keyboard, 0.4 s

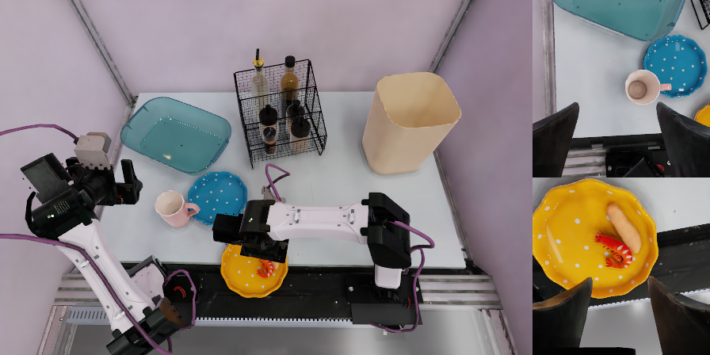R -33 837 270, 7 96 28, 98 -1 -21, 62. L -373 654 387, 7 58 81, 100 -1 -9, 86. Camera 943, -3 86 52, 100 4 0

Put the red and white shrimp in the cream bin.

R> a7 f5 s7 k1
